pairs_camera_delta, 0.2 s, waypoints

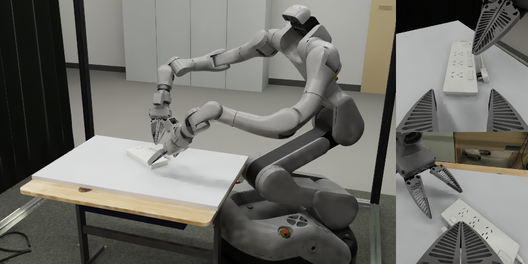R -187 43 2050, -11 94 -33, -99 -6 15, 0. L -153 115 1971, -45 48 76, 77 -22 60, 119. Camera 826, 0 -94 -34

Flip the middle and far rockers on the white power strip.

R: position x=-1 y=+7 z=+0 rotation rx=+0.0 ry=+0.9 rz=+0.3 | L: position x=-11 y=+5 z=+9 rotation rx=+0.0 ry=+1.0 rz=+0.4 grip=-1
